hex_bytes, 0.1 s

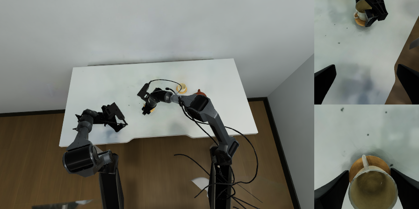R -60 1040 517, -24 96 16, 53 -1 85, 72. L -214 936 395, 46 82 34, 57 2 -82, 100. Camera 1072, -1 89 46, 100 1 0

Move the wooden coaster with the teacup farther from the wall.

8517CF84482D7FC773632800800800800800800000
